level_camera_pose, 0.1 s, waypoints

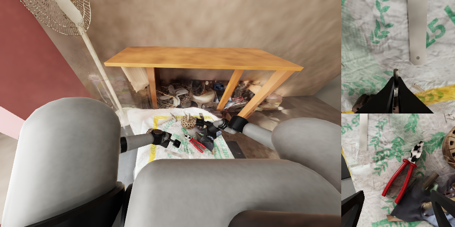R 212 552 337, -40 91 11, 26 0 97, 89. L -31 667 330, 4 100 9, -40 10 -91, 5. Base. Camera 717, 1 72 69, 100 -1 0
R553638334460591511526500597089 L492667333504600509460510409005 B500500500

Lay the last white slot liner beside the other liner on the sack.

R553638334459591510527501596089 L498667342504599510461511409003
